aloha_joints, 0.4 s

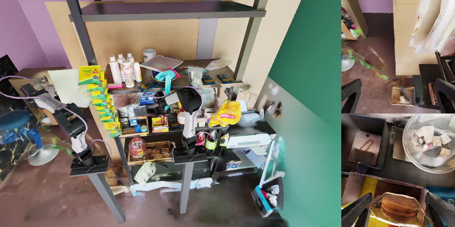R joints 28 91 49 -18 8 14, 338 -160 471, 51 11 -85, 20 -98 0, 66. L joints 50 67 69 -49 41 34, 273 470 692, 83 -2 -56, -1 -100 3, 90. Camera -606 -110 1281, 75 -10 -65, -13 -99 0
[0.879, 1.173, 1.196, -0.858, 0.711, 0.588, 1.00, 0.482, 1.581, 0.856, -0.309, 0.147, 0.241, 0.73]

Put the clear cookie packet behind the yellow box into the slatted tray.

[0.879, 1.173, 1.196, -0.858, 0.711, 0.588, 1.00, 0.504, 1.399, 0.684, -0.026, 0.232, 0.206, 0.72]
